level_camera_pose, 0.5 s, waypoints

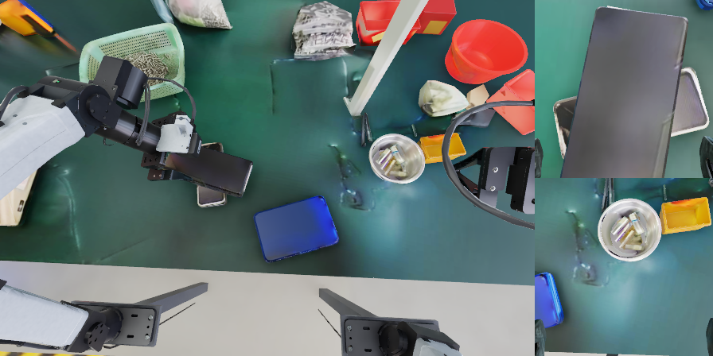R 302 311 113, -1 88 47, 100 1 0, 98. L -185 496 222, 52 85 0, -11 7 -99, 98. Camera 619, -2 95 32, 100 2 0
R575578278499588547600501500098 L454624305552585500489507401098

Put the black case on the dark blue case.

L457624307555583492470511405098
